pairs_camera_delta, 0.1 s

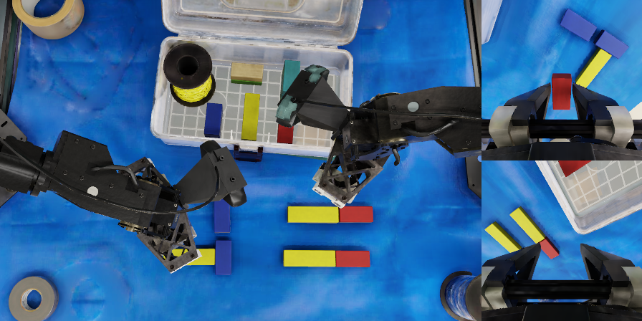R 155 5 685, -2 21 98, 56 -81 19, 56. L -110 88 692, 0 21 98, 49 86 -18, 26. Camera 787, 0 -21 -98

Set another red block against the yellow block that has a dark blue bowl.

R: position x=-33 y=-22 z=+9 rotation rx=+0.1 ry=+1.8 rz=+6.3 grip=-1 | L: position x=-18 y=+18 z=+1 rotation rx=-0.3 ry=+1.9 rz=+6.4 grip=-12
